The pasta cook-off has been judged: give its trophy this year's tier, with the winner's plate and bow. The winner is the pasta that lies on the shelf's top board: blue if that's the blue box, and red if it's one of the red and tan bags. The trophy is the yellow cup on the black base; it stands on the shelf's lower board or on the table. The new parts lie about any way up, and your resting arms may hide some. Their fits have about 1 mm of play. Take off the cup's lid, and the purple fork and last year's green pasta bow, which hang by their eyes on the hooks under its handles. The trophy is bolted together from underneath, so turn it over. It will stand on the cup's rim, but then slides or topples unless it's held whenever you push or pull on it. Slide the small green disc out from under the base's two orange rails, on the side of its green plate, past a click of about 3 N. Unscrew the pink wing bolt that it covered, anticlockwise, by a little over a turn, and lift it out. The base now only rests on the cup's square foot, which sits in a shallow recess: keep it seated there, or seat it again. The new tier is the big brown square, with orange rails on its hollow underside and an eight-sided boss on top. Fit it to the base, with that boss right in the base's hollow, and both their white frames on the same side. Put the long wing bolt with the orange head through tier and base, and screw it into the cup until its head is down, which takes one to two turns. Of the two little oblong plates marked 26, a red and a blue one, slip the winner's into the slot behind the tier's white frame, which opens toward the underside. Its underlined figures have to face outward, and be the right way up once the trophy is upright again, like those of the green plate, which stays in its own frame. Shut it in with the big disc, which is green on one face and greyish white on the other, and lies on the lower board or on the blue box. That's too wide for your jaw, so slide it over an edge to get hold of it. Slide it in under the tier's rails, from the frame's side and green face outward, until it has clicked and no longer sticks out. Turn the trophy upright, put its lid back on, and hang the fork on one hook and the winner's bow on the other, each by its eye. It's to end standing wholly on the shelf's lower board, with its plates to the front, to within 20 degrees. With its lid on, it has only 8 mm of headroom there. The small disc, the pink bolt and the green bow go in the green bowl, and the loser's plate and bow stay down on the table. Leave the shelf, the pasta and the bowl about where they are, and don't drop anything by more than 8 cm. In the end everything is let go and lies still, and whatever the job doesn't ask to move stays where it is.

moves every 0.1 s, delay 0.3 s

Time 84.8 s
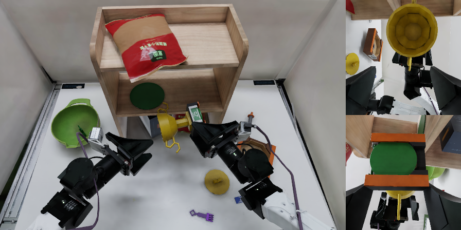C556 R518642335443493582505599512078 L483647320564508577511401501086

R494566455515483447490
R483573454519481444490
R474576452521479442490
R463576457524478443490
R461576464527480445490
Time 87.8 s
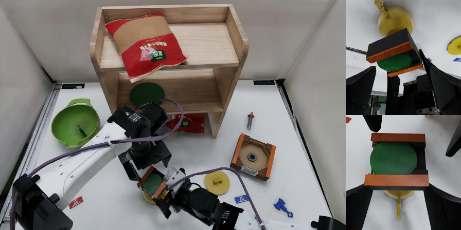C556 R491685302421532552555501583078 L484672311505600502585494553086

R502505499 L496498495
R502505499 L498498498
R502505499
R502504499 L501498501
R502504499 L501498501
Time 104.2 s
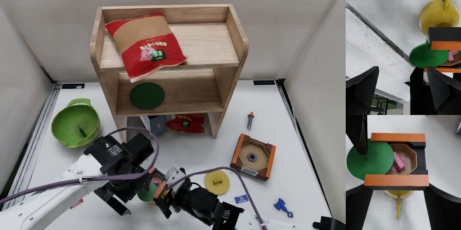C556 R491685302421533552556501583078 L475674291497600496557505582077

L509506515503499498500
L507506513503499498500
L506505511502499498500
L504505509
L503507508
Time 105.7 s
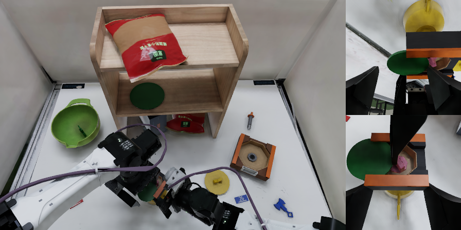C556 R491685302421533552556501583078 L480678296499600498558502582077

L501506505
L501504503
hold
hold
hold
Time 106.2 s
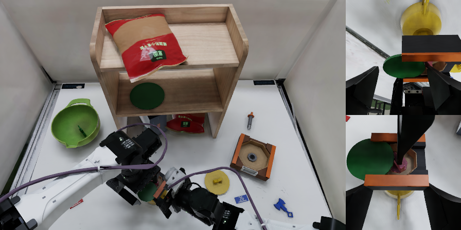C556 R491685302421533552556501583078 L480679297500600498557502582077

hold
hold
L499500499500500501495
L499499499500500501495
L499498499500500501495
L499498499500500501495
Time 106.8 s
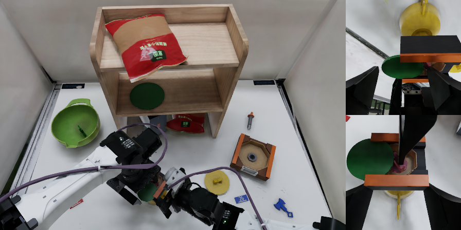C556 R491685302421533552556501583078 L480680298500600498557501582076

L499498499500500501495
L499498499500500501495
L498498498500500501495
L498498498500500501495
L499498498500500501495
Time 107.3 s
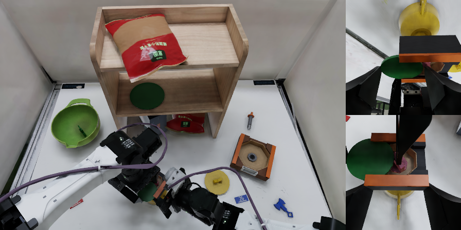C556 R491685302421533552556501583078 L480680298500600499557501582068

L498499499500500501495
L498499499500500501495
L498498499500500501495
L498499499500500501509
L498498499
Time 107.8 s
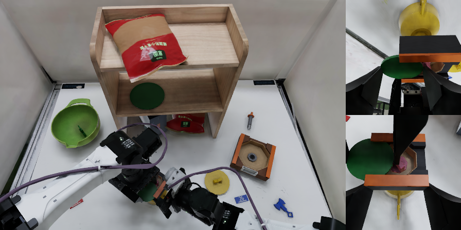C556 R491685302421533552556501583078 L480680298500600499557501582063

L498499499
L497499497501500500500
L496499495
L495500493503500498500
L493501492505500496500
L493501493507500495500
L496501495509500494500
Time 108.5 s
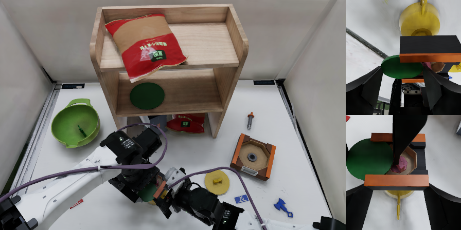C556 R491685302421533552556501583078 L480680297500600499557501582064

L500501499509500493500
L502500501510500493500
L501500499507499495500
L502499499505499496500
L502498500504499496500
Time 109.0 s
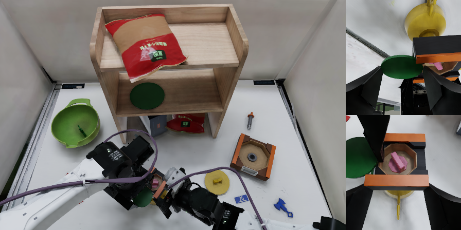C556 R491685302421533552555500583078 L476680293504600505557493582064

L502498500504499497500
L501497498503499497500
L500495497502499498500
L499494495500499499500
L497494492498500500500
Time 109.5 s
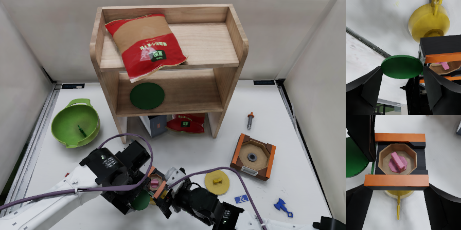C556 R491685302421533552555500583078 L475680291505600507557492582064

L496489491497500501500
L496484491497500501500
L498476492496500501500
L500471493496500501500
L502477495497500500500
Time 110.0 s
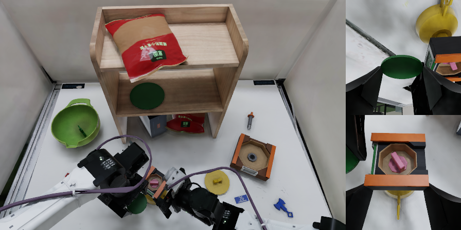C556 R491685302421533552555500583078 L472679288501600502557498582064

L502487496
L503495497
L505496499
L507496501500499497500
L507496502501499497500
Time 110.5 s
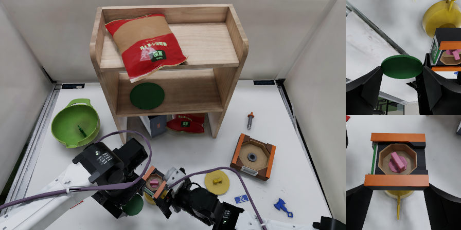C556 R491685302421533552555500583078 L470673286497600498557503582064

L507496502501499496500
L506497502501500497500
L505498502
L504498503
L503499503
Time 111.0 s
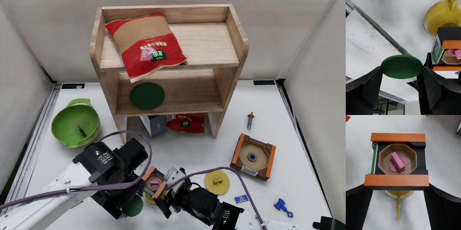C556 R491685302421533552555500583078 L471672286498600498557503582064

L502500502
hold
hold
hold
hold
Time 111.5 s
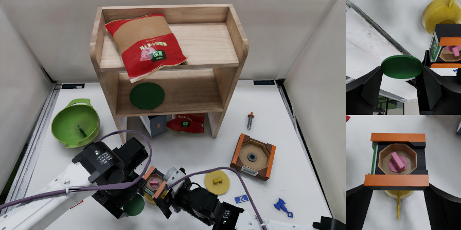C556 R491685302421533552556501583078 L472672286500600499557501582064

hold
R501495501501494500490 L485496507502501502490
R501490502500489500490 L471491514504502504490
R501490502501480499490 L452487528507505507490
R501490503502473499490 L437483540509507510490
R499491503504468500490 L429484548511510513490
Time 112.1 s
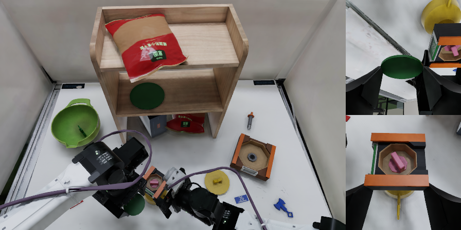C556 R491685302420533550554501584078 L471671287500600499557501582063

R496491502505465500490 L427487551511512515490
R493492500506464501490 L429493555509514516490
R492493499506464501490 L431497559508515516490
R493496497506469502490 L434500565509515516490
R493498494505474502490 L437500569510515515490
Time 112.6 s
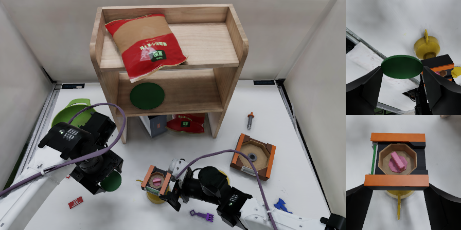C556 R494685305410536525528503596078 L448666305491599511557496582063

R493500491504481503490 L439500572511514514490
R494502492503487502490 L441501576512513514490
R495500493503491502490 L442503577512512514490
R496500495502493502490 L444503578512511514490
R496500496502495501490 L446504580512510514490
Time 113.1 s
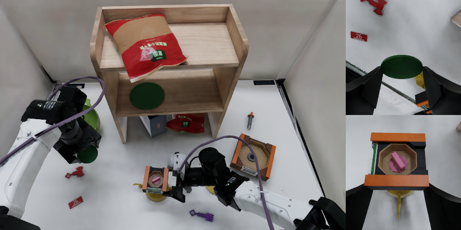C556 R493685307406534505505500600078 L427667329480596520566498575063

R497500497502495501490 L447505581512509513490
R497501497501496501490 L454513572510507512490
R497500497501495501490 L461520561509506511490
R497500497502496501490 L472533539506504509490
R498500499502497500490 L480542523506503507490
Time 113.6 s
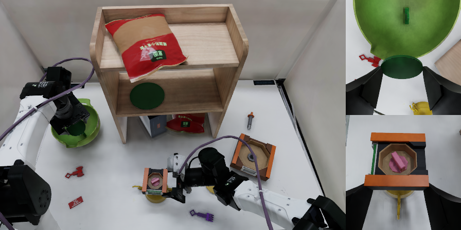C556 R493685306406534503503500600078 L410673357473591532573498568063

L484542514505501506490
L486543508504500505490
L486531510505500505490
L486528511506499505490
L486520508504499505490
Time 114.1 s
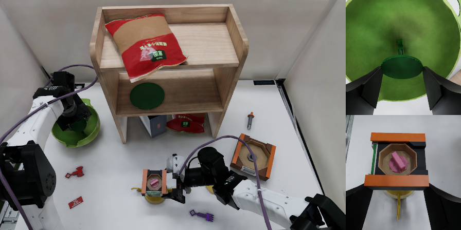C556 R492685305405533499499499600078 L406689364472590534576500565063

L488518502501499504490
L488510501501499504490
L488504501501499504490
L488504500501499504490
L488504499500499504490
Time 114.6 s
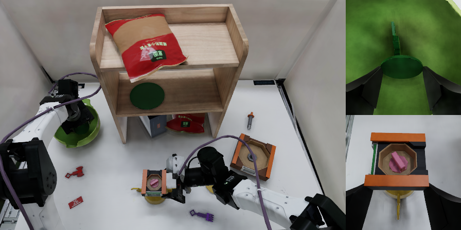C556 R492685305406533499499498600078 L406695366471588537576498565063

L489504498500499503490
L491502498
L495501499
hold
L501498501
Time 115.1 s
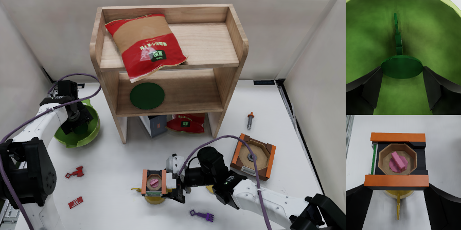C556 R492685305406533499499498600078 L403696366468587537575499566063

L502499500
L502499500
L502499500
L502499500
L502499500
L502499500
L502499500
L502499500
R500500499499500500514 L501499500500500500514
R500500500500500500512 L502499500500500500514
R500500500500500500511 L501499500500500500512
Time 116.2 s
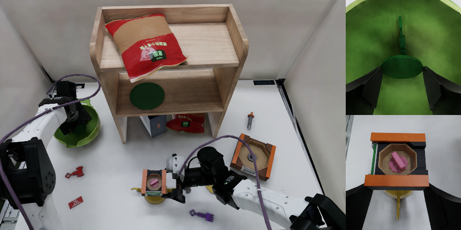C556 R492685305406533499499498600078 L402697366467587538575500566063

R497491503503500504500
R494482506506500507500
R494481506506499507500
R494481506506499507500
R499481505505499506500 L500483500
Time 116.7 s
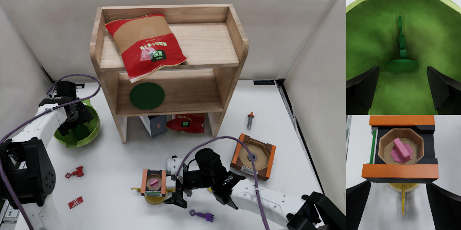C556 R494691303408539498500505600089 L402697366467587538575500566076

R504481503505499505500 L500468499
R515481501503499504500 L500447499
R525482501502499503500 L501431500
R536483503501501500500 L507430482500504500500
R542483503500501498500 L513435464497508500500
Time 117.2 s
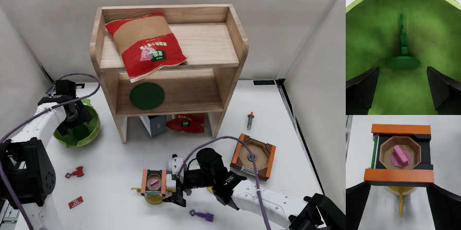C556 R494686305406535500500500600089 L402692366467587536575501566076

R548482514499505493500 L525451439493514500500
R553481525499508489500 L535463427492520499500
R560484538498511485500 L547478421489526499500
R566487544498511484500 L553487422487528498500
R573498541496511483500 L553493432487529499500
